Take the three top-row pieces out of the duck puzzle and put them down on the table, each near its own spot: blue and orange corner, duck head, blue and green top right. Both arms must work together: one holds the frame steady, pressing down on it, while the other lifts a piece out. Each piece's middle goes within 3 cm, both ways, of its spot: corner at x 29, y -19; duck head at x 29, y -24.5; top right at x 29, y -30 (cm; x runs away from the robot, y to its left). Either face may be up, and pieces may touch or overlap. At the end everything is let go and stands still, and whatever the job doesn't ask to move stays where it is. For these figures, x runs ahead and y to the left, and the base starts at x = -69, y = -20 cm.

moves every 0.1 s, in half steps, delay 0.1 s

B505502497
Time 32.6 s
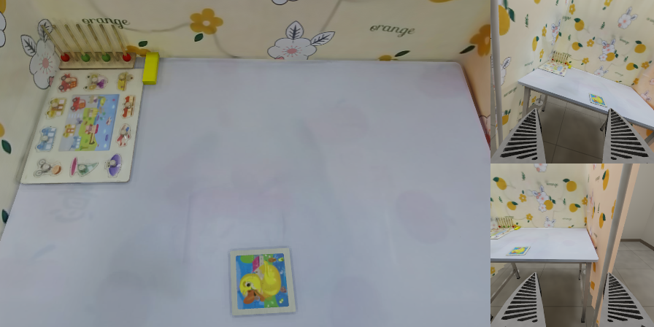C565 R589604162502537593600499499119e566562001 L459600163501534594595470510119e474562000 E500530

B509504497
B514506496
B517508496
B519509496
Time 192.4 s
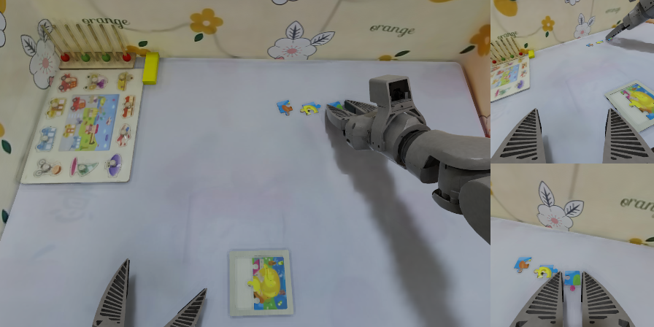C565 R551644350480564574596499526035e571575204 L468633259516561578593517468119e408593129 E500530

R502492500
R502488500
R504486499
R504484501
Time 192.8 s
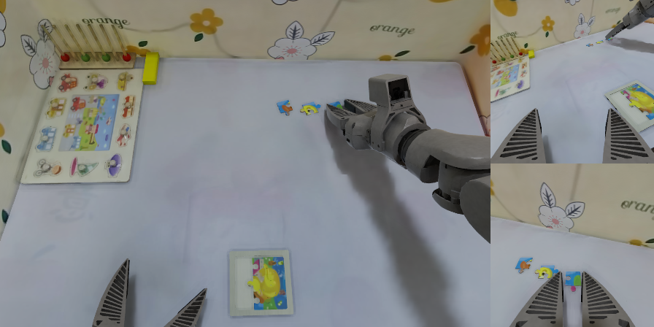C565 R551643350481564574596498527035e571575204 L468633259516561578593517468119e408593129 E500530

R504484501 Le513500494
R502482502 Le515500494
R502484502
R502488502
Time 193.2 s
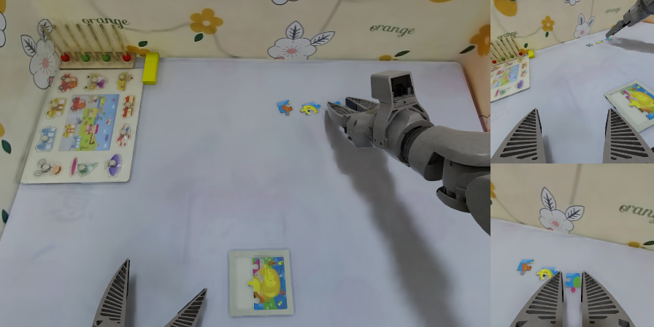C565 R551640350481564574596498527035e572575204 L468633259516561578593517468119e409593128 E500530

R504494501
R502494502
R502494502
R502496502
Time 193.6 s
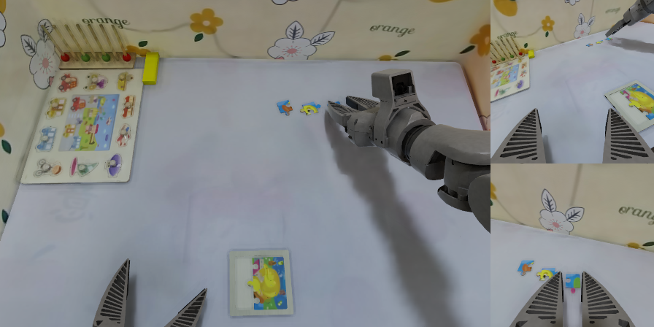C565 R551639350481564574596498527035e573574204 L468633259516561578593517468119e409593128 E500530

hold
R510478472500500502525
R516456445500500502525
R524472428498500498513
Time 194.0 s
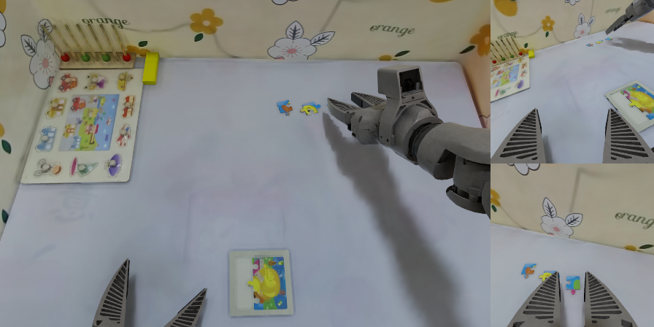C565 R552633346480563575596500526058e577574200 L468633259516561578593517468119e410593128 E500530

R523488424
R517498437
R518500439
R517498437
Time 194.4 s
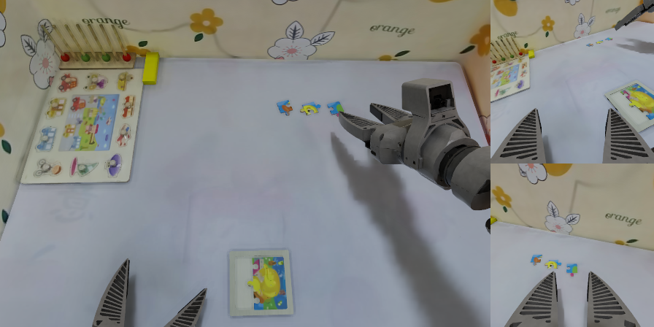C565 R556628334480563575597500526058e587575190 L468633259516561578593517468119e410593128 E500530

R518502441
R511508462
R508508469
R506502469e508508473
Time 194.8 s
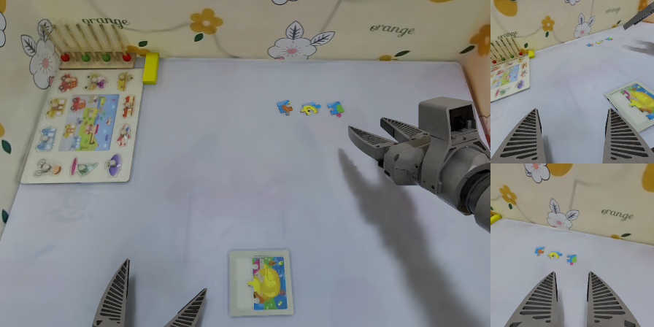C565 R558627327480564574596499526058e592575183 L468633259516561578593517468119e410593128 E500530

R508504469e508508473
R504512471
R507508477
R503504481
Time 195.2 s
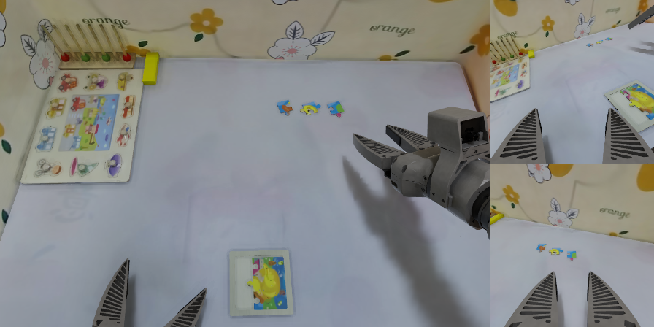C565 R559626322480564574596499526058e593576179 L468633259516561578593517468119e410593128 E500530

R504504483
R502504486
R502504486
R502502488
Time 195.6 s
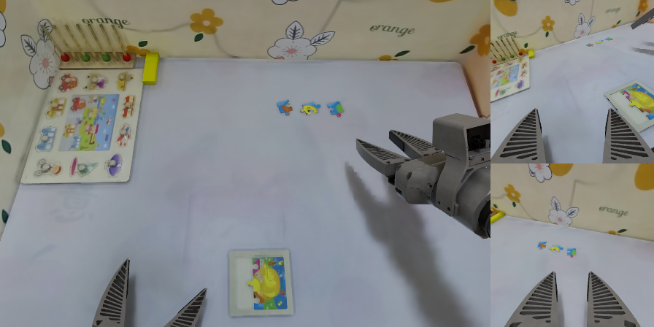C565 R560626319480564574596499526058e595575177 L468633259516561578593517468119e410593128 E500530

R501502492
R499502496
hold
hold
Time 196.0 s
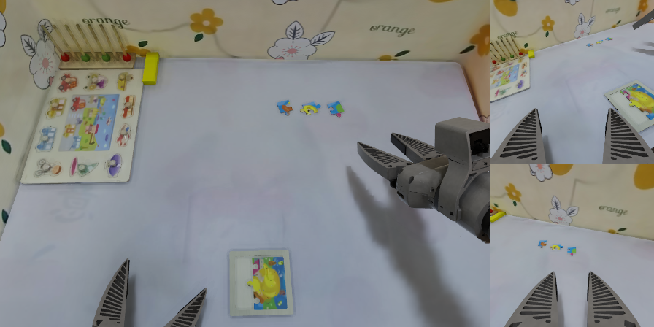C565 R560626318480564574596499526058e596575176 L468633259516561578593517468119e410593128 E500530

hold
hold
hold
hold
hold
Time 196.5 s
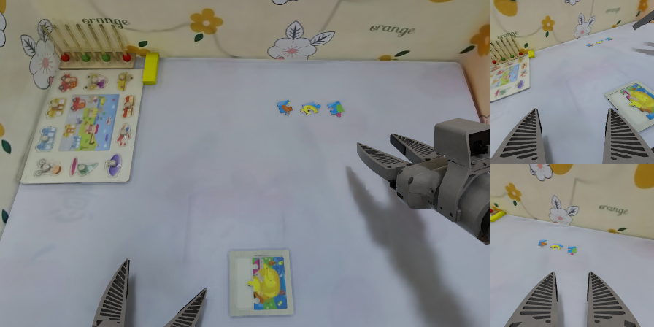C565 R560627318480564574596499526058e596575175 L468633259516561578593517468119e410593128 E500530

hold
hold
hold
hold
